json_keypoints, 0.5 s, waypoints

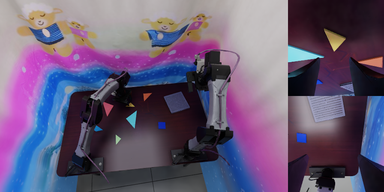R 274 -356 316, 45 0 -89, 0 -100 0, 87. L 391 35 57, 0 -4 -100, 92 -38 2, 51. Camera -162 -41 1000, 53 -3 -85, -10 -100 -2
{"right": {"points": [219.0, -356.5, 422.4, 273.6, -302.7, 315.7, 273.5, -409.7, 315.4]}, "left": {"points": [390.4, 40.1, 177.0, 423.7, 21.3, 57.9, 358.0, 48.3, 56.4]}}

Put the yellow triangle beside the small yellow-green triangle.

{"right": {"points": [219.0, -356.4, 422.6, 273.8, -302.7, 315.9, 273.7, -409.7, 315.7]}, "left": {"points": [398.0, 34.5, 147.0, 432.5, 28.1, 26.8, 361.7, 39.1, 27.2]}}
